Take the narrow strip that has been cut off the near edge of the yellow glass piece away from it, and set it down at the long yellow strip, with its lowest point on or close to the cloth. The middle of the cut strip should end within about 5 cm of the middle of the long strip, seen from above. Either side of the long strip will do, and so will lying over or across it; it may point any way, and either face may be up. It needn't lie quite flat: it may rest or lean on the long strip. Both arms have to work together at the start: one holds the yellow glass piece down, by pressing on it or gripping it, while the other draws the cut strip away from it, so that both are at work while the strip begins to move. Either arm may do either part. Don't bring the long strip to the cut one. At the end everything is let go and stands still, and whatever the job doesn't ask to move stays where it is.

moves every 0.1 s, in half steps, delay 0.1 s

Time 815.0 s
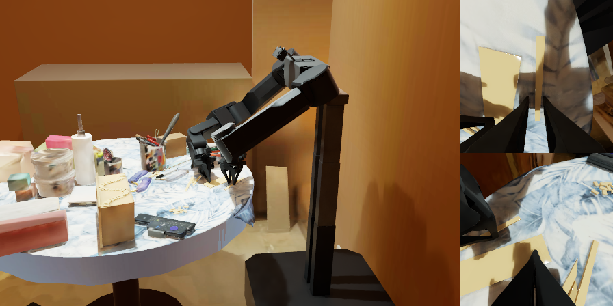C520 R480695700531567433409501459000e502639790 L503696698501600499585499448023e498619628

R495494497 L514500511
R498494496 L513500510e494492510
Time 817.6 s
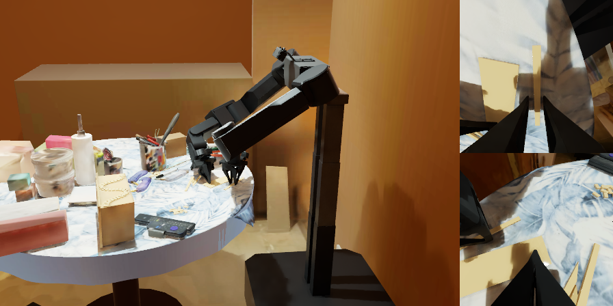C520 R480695699531566431409499458000e501637789 L504697700500600501583500445023e497618629

R494512510 L499508497e498496503
R495512509 L499508497
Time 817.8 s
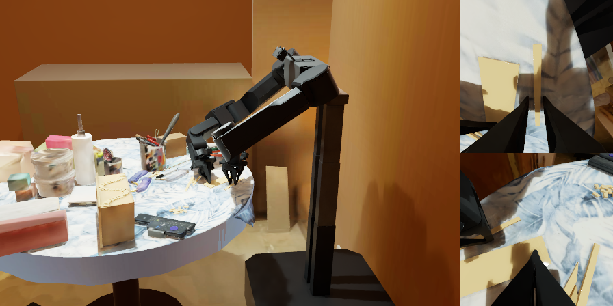C520 R480695699531566431409499458000e501637789 L504697700500600501583500445024e497618629

R495512509 L500508496
R498512508 L499506497
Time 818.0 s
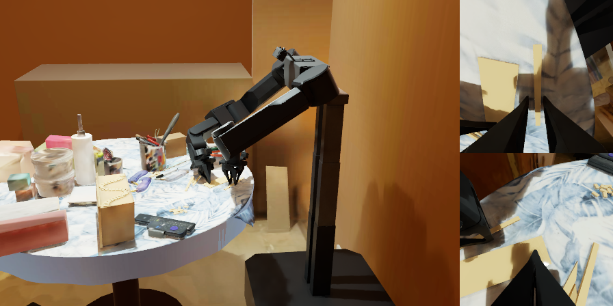C520 R480695699531566431409499458000e501637789 L504697700500600501583500445024e497618630

R499510506 L500508496
R500508504 L500508496
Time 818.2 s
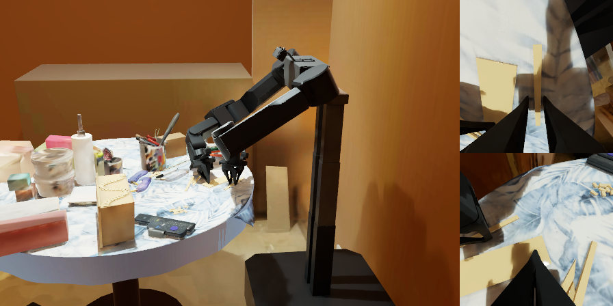C520 R479695699530566431409499458000e500637789 L504697700500600501583500445024e497618630

R501506503 L500508496
R500506504 L500506496
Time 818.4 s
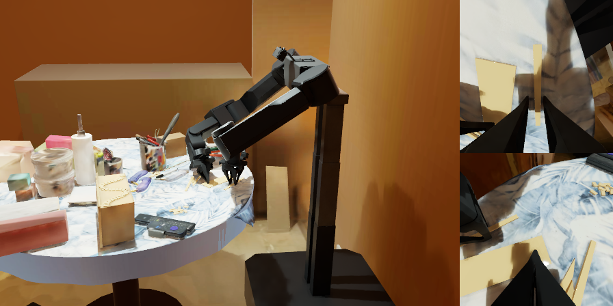C520 R479695699530566431409499458000e500637789 L504697700500600501583500445024e497618630

R501506503 L500506496
R501506503 L500508496
R501504503 L500508496
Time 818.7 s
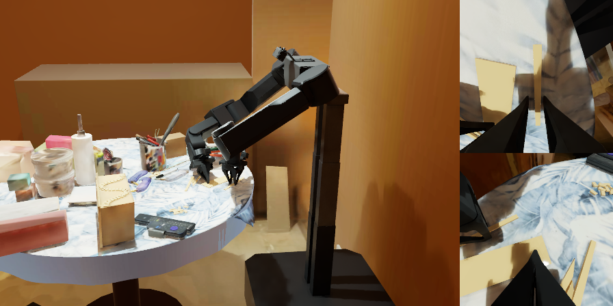C520 R479695699530566431409499458000e500637789 L504697700500600501583500445024e497618630

R501506503 L499506497
R501504503 L500506496
R501504503 L500508496
R501504503 L499506497
R502504501 L500508496
R500506500 L500508496
R501506503 L500506496
R500508504 L500508496
R500510504 L500508496
R501508503 L500506496
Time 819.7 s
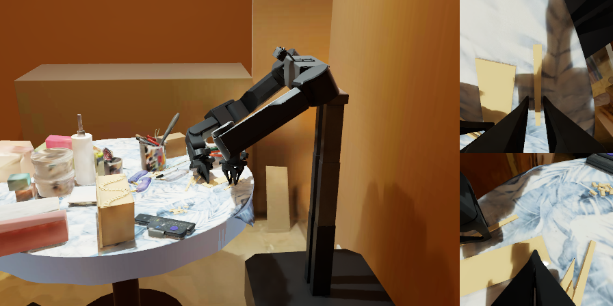C520 R479695699530566431409498458000e500637789 L504697700500600501583500445024e497618630

R500510504 L500508496
R500508504 L500508496
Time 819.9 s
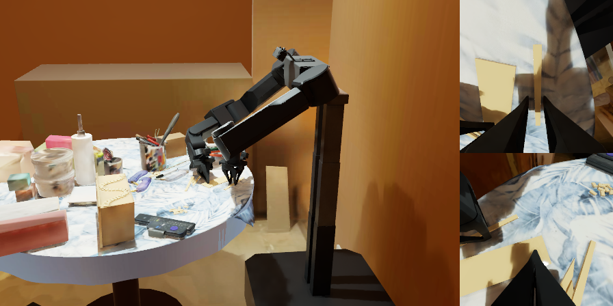C520 R479695699530566431409498458000e500637789 L504697700500600501583500445024e497618630

R500510504 L500506496
R500510504 L500506496
R499510506 L500508496
R500510507 L499508497
R501510505 L500508496
R501510505 L500506496
R502508504 L500508496
R501510505 L500508496
R502508504 L500506496
R502508504 L500508496
R501508503 L500508496498498499476
R501508503 L500508496498498499476
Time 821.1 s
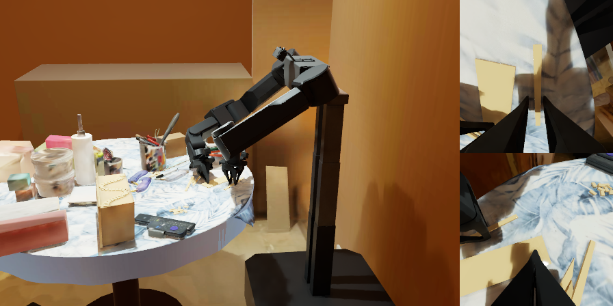C520 R479695699530566431409498458000e500637789 L504697700500600501584500445018e497618630

R502508504 L498508496498498499488
R501510505 L499506495498498499492
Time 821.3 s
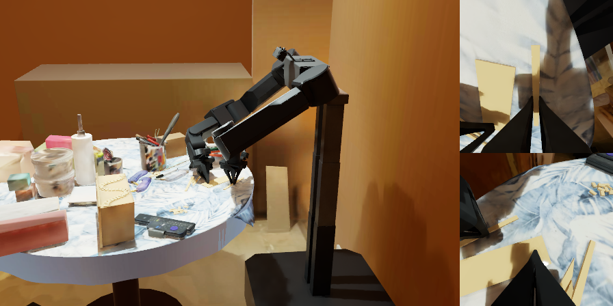C520 R479695699530566431409498458000e500637789 L505697700500600501584500445009e497617630

R502508504 L499506495498498499492
R502508504 L499508495498498499491
R502508504 L502500492
R502508504 L505492487
R502508504 L511488481
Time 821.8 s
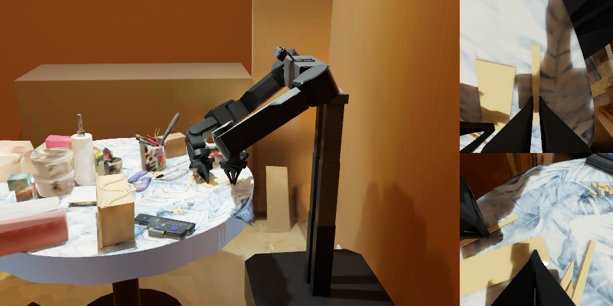C520 R479695699530566431409498458000e500637789 L505697700500600501584500445009e497617630

R501508503 L519482479
R502508504 L526476471
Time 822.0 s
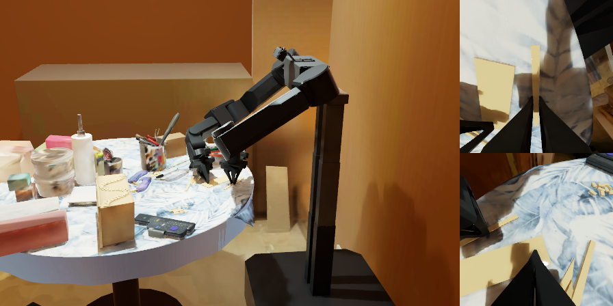C520 R479695699530566431409498458000e500637789 L505697698500600499584500446009e498617628

R502508504 L531466474
R502508504 L528460484
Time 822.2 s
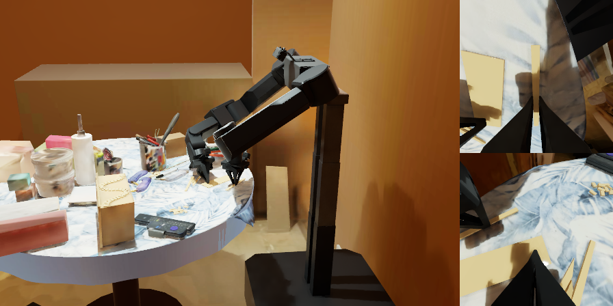C520 R479695699530566431409498458000e500637789 L508695695501600499585498447009e498617625

R501508503 L518456490e495464481
R502508504 L505464496e492466490
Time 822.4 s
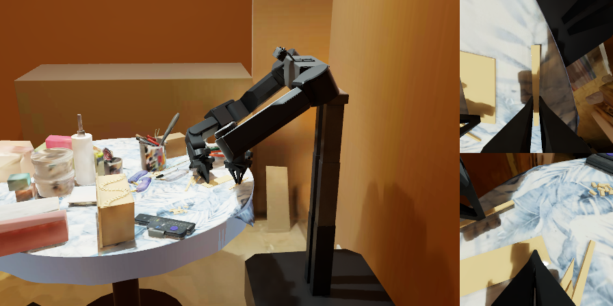C520 R479695699530566431409498458000e500637789 L510694694502600499585498447009e499616624

R502508504 L500476496502504504492
R502508504 L507488500
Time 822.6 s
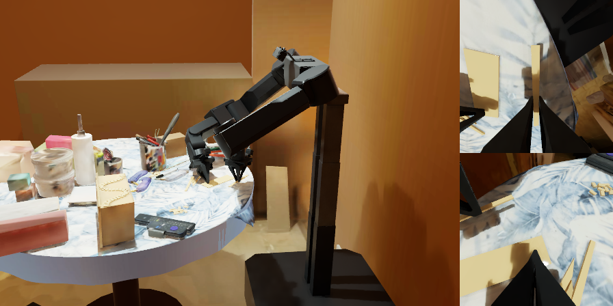C520 R479695699530566431409498458000e500637789 L509691694501600499584499446009e498613623

R502508504 L509488501
R502508504 L507488500
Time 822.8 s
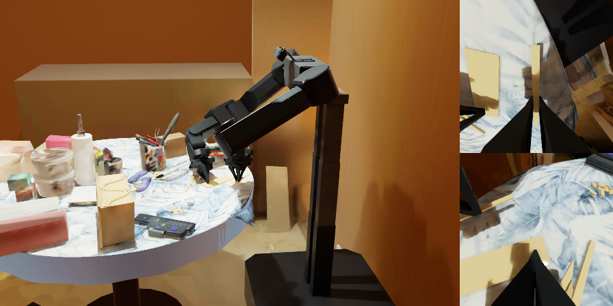C520 R479695699530566431409498458000e500637789 L509691694501600499584499446009e498613623

R501508503 L507488500
R502508504 L503492499
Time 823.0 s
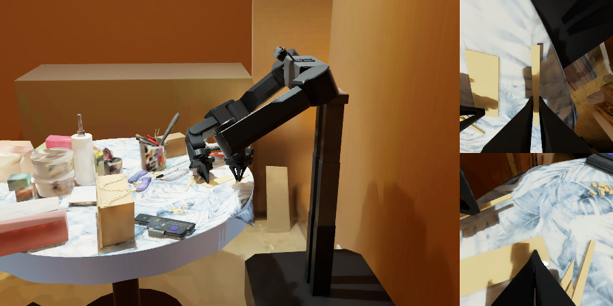C520 R479695699530566431409498458000e500637789 L510691694501600500584499446009e498613623

R502508504 L499494502
R502508504 L497494501
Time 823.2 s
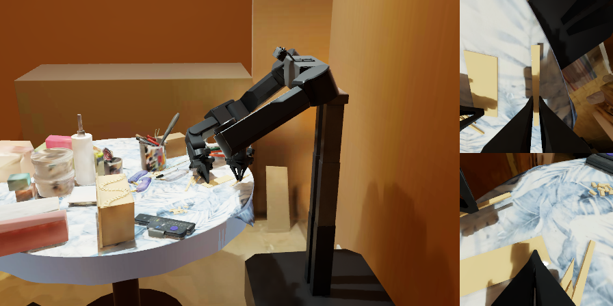C520 R479695699530566431409498458000e500637789 L511690694501600500584499446009e498613623

R502508504 L497496501
R502508504
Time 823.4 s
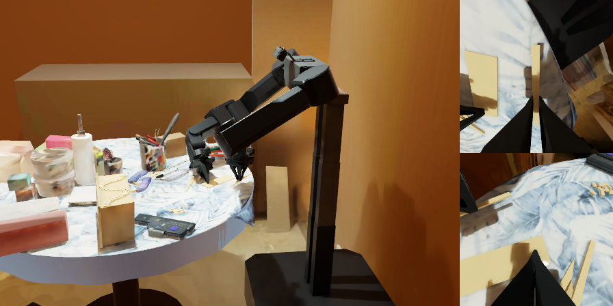C520 R479695699530566431409498458000e500637789 L511690694501600500584499445009e498613623

R502508504
R501508503
R501492503 L490498501
R502476504 L481494500
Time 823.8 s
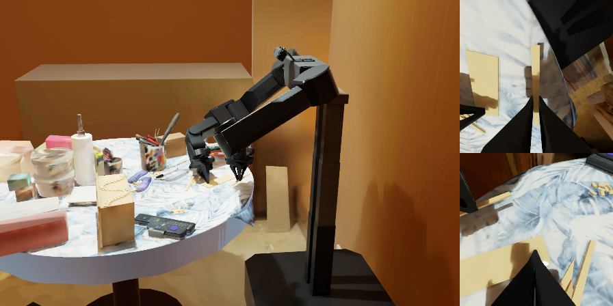C520 R479695699530566432409499459000e500637789 L511690694501600500584499445009e498612623

R504460505 L461492503500496500492
R506446510 L449492504499492502492
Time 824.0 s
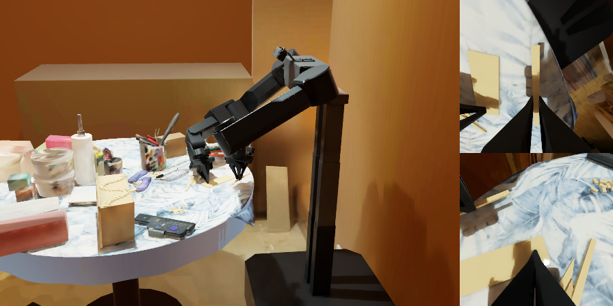C520 R479695700530569434408501460000e500636790 L510689694502600501583499444009e497611623

R516436524495502501500 L423494505498484503492
R524430530495506501500 L413494506497480501492
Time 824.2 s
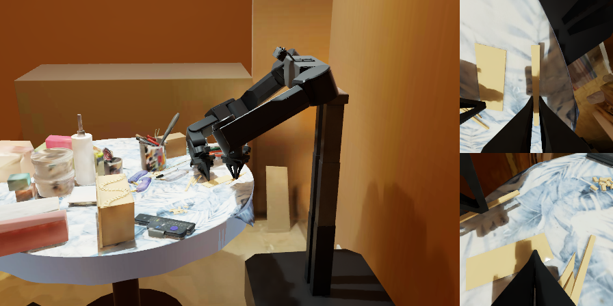C520 R480692702530569434408502461000e501635793 L506688693502600500585499447009e497609623

R522446522494504503500 L433498507498486503492
R526454527495504504500 L432500509500488504492
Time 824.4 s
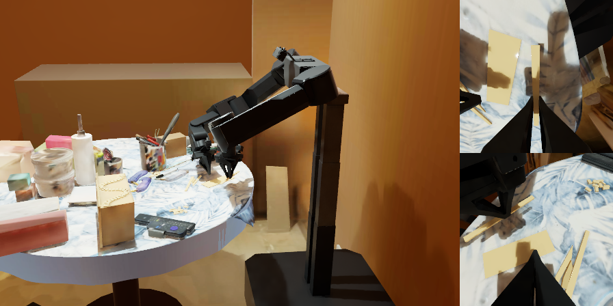C520 R480687707527570433407502464000e503633798 L499687693502600500588498452009e496607623

R531452534495510501500 L431502510500486500492
R539450544493510500500 L412498511498482503492
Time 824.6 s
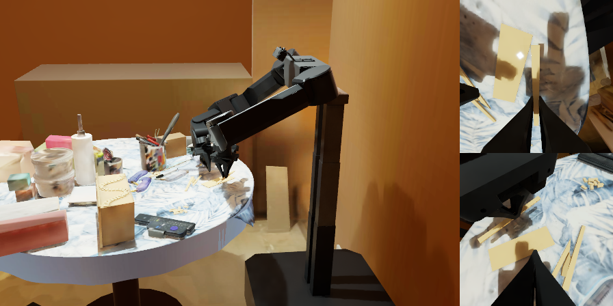C520 R481684709524570433405501468000e505632803 L495687694502600500589498454009e495606624

R537458555495514501500 L408496511498482503492
R542456546494514503500 L412502508499480502492
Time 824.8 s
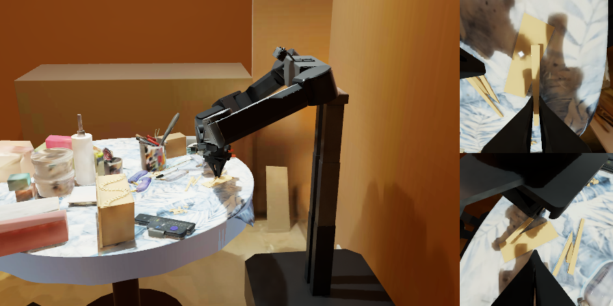C520 R483682716519571432403502475000e509630810 L487687695502600500591498458009e494605627

R546460544495512501500 L413504506498480503492
R543464544495512501500 L414506507499482502492
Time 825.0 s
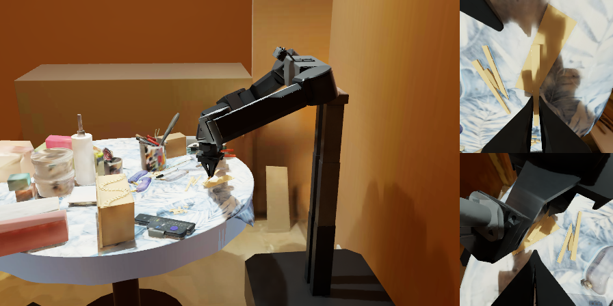C520 R486680723513571431401501483000e516627818 L478687695501600500593499464009e493603630

R541464545492514502500 L412506508499482502492
R542468546493514500500 L413508506499480502492
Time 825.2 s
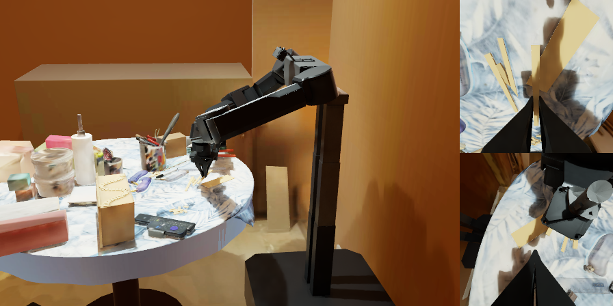C520 R488679727509571430401501488000e520625822 L473688696502600500594498467009e492603632

R540472542497514501500 L415512506499480502492
R535472532495514501500 L421516504499480502492
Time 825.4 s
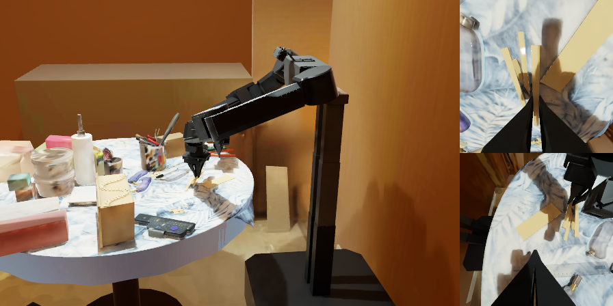C520 R490678735502572431400501497000e527622829 L464689697502600500596498473009e491603637

R533472519493510500500 L435514503498482503492
R529478515495508501500 L451518501497484501492
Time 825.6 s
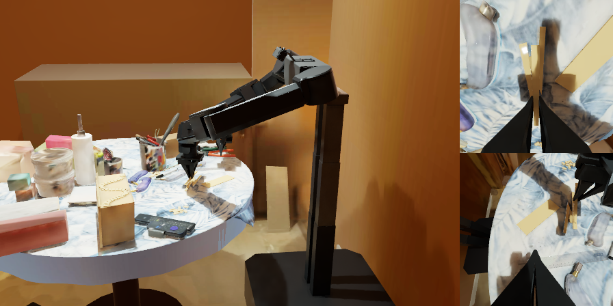C520 R492678738499572430400501502000e530620832 L460690698501600500597499477009e490603640

R522476506495508501500 L462522501498486499492
R521478503495508501500 L468526502498486499492e502526529
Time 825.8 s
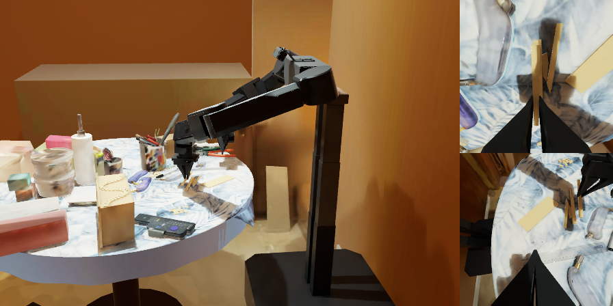C520 R493678740496572430400501506000e533618834 L455690698501600500598499481009e489603643

R518478497495504501500 L482520503500490500492e503524518
R518480490 L494528503501492498492
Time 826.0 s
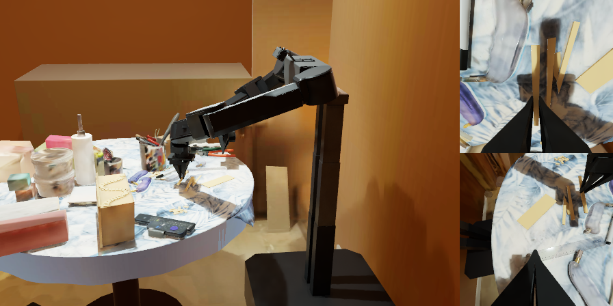C520 R494678741493572431401501510000e535617835 L451690698499600500599501484009e489603645

R512478488495496501500 L504536500
R510480487495496501500 L503536502
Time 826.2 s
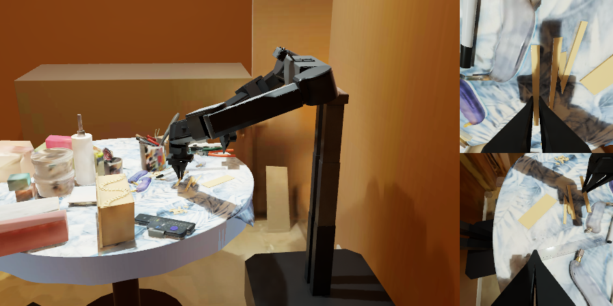C520 R494677742493572431401501511000e536617835 L450691698499600500599501485009e489604646

R510480487495498501500 L505528503
R509478489494498503500 L508528502
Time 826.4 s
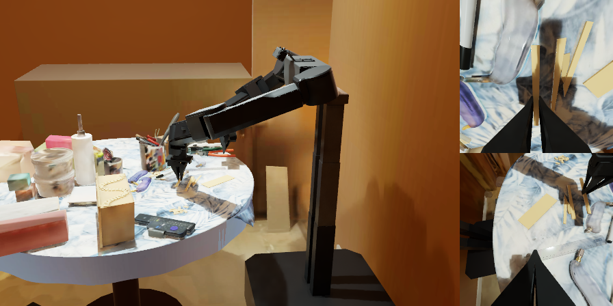C520 R494677741493572431401500510000e536617835 L450692698499600501599501486009e489605647

R510484492 L508530502
R505494499 L511532502
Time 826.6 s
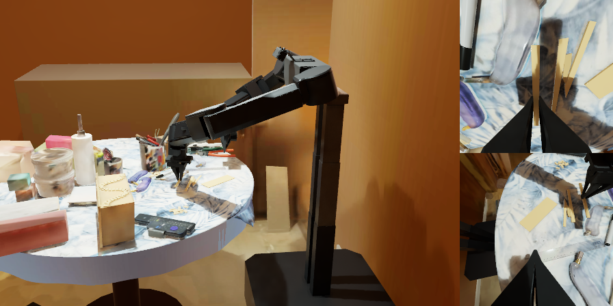C520 R495675741493571430400500510000e536617836 L449693698498600501599502486009e489605648

R502498497 L511532502
L510526499
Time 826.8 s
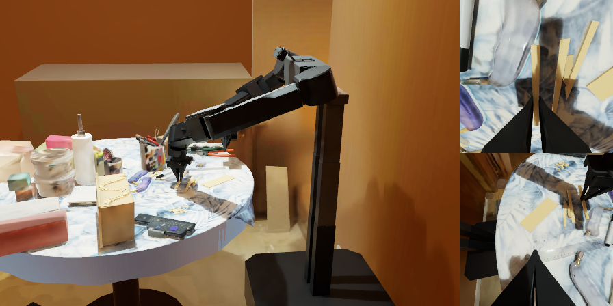C520 R495675740493571429400500510000e536616836 L449694699499600501599502486009e489606648

L509522501
L509520501
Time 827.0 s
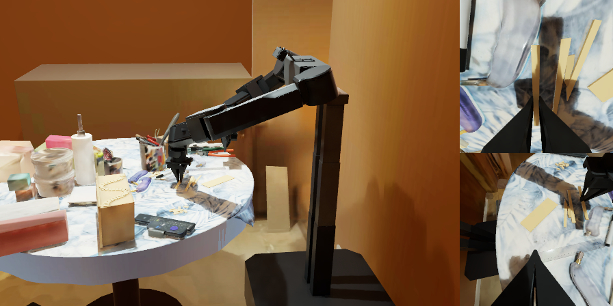C520 R496675740493570429400500509000e536616836 L449694699499600501599502486009e490606648

L509520501
L511520502
L511520502
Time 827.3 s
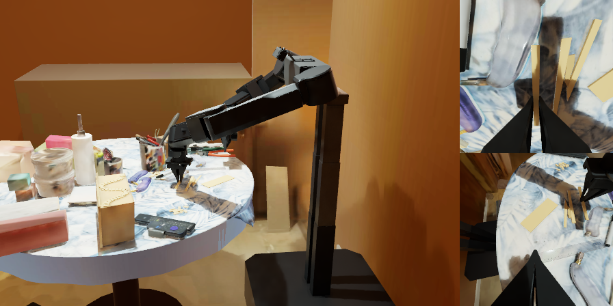C520 R496675740493570429400500509000e536616836 L449694699499600501599501486009e490606649

L509516501
L503508499
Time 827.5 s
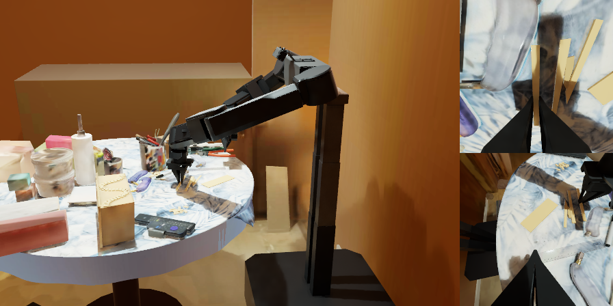C520 R496675740493570429400500509000e536616836 L450696699500600501599500486009e490607649

hold
hold
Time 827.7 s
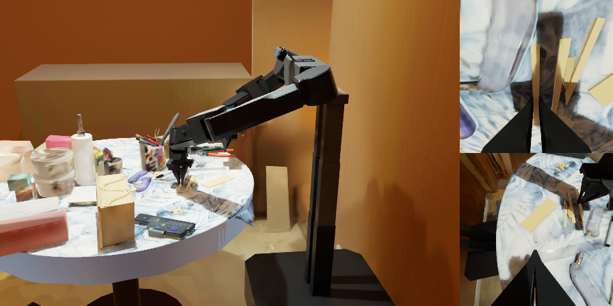C520 R496675740493570429400500509000e536616836 L450697699500600500599500487009e490608649

hold
hold
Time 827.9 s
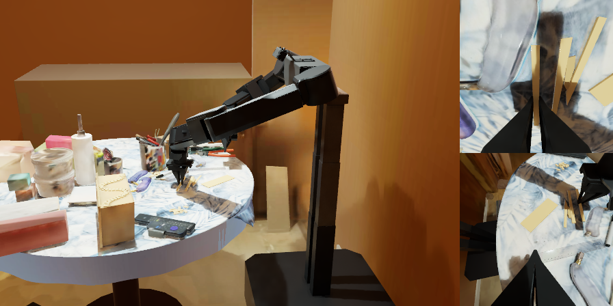C520 R496675740493570429400500509000e536616836 L450697699500600500599500487009e490608649

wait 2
L501502498500500500517
L502502501500500500517
L502502501501500498514
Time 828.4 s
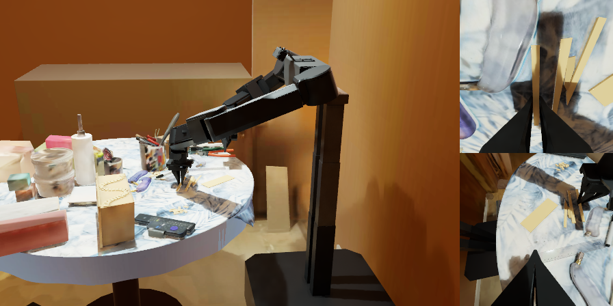C520 R496675740493570429400500509000e536616836 L450697699500600500599500487023e490608649

hold
hold
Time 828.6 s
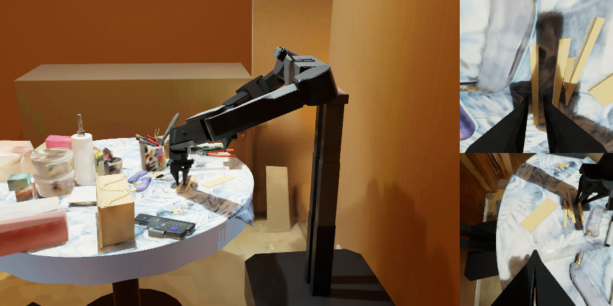C520 R496675740493570429400500509000e536616836 L450697699500600501599500486024e490608650

hold
hold
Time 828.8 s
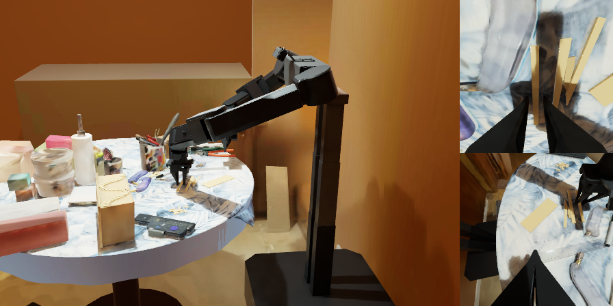C520 R496675740493570429400500509000e536616836 L450697699500600501599500487024e490608650

L500496500
L500494500
L498488499
L500484500
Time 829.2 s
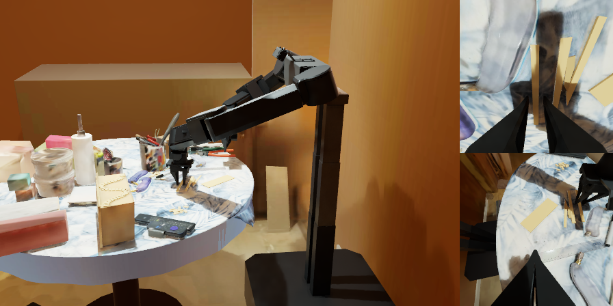C520 R496675740493570429400500509000e536616836 L450697698500600500599500487024e490608650

L499472502
L500462504
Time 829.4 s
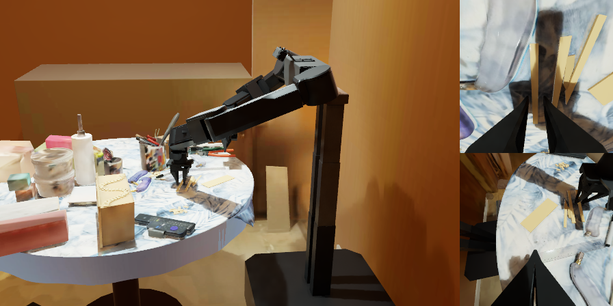C520 R496675740493570429400500509000e536616836 L451697698501600499599499487024e490608650

L501448498
L498430492
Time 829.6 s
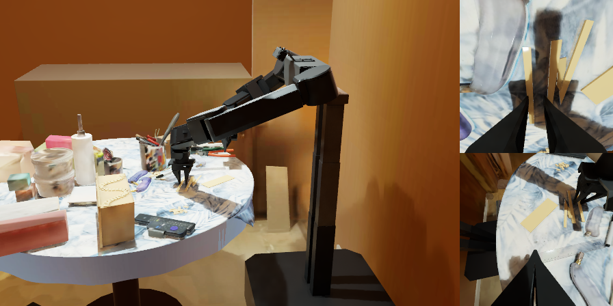C520 R496675740493570429400500509000e536616836 L453696699503600499599497486024e490607648

L496412486503502506500
L503406483503504506500
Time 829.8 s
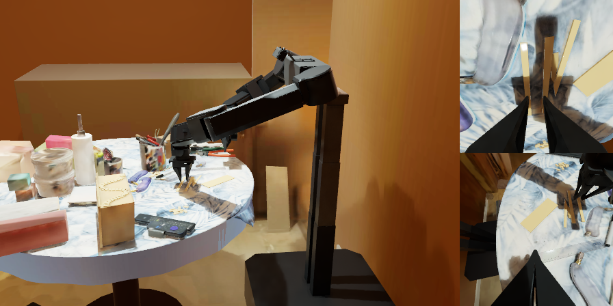C520 R496675740493570429400500509000e536616836 L454691697503600498599497487024e490605644

L505436491504506505500
L497464501504504505500e503490479
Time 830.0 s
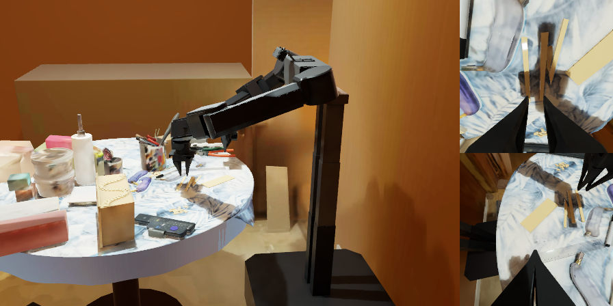C520 R496675740493570429400500509000e536616836 L454684695503600498599497487024e490602640

L498480508e502500492
L498484511
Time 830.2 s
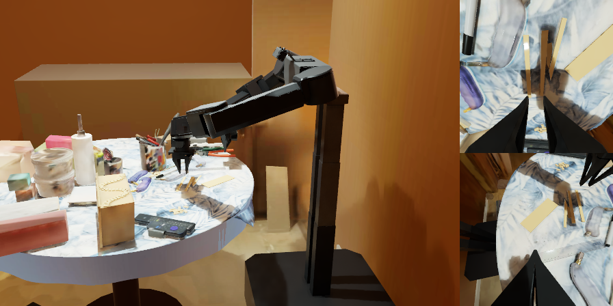C520 R496675740493570429400500509000e536616836 L453681695501600499599499488024e490601638

L499488506
L500488504
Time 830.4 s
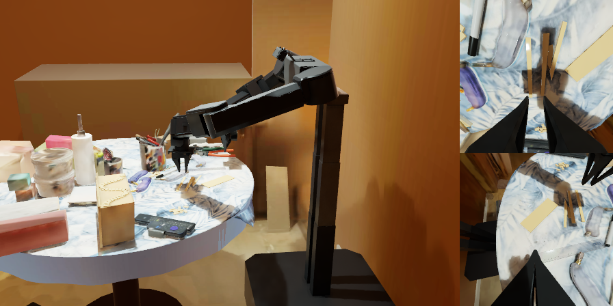C520 R496675740493570429400500509000e536616836 L453681695501600499599499488024e490601638

L500490504
L501492503
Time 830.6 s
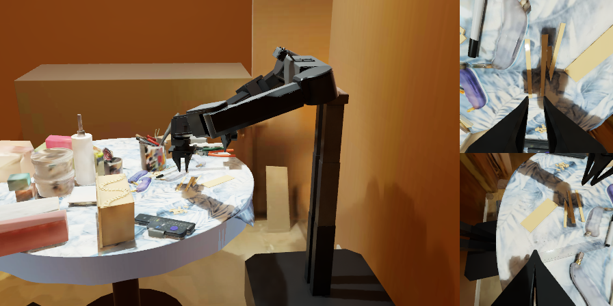C520 R496675740493570429400500509000e536616836 L454681695501600500599499487024e490601638

L498496499
hold
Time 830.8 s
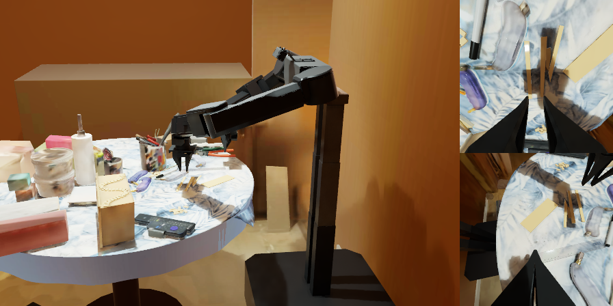C520 R496675740493570429400500509000e536616836 L454681696501600500599499486024e490601638

hold
L498500496
hold
